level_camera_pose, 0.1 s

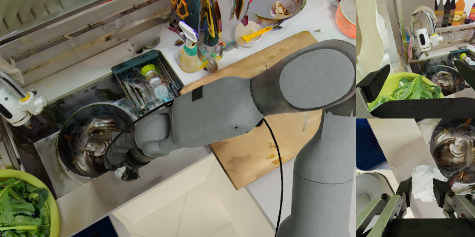R -162 882 228, -36 93 -3, -8 0 100, 35. L -427 652 64, -23 29 93, 97 -2 25, 100. Camera 971, 0 91 42, 100 0 0
R460720307464593497492500600035 L393663266477529593597498525100

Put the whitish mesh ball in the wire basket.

R466719311466594500499500600000
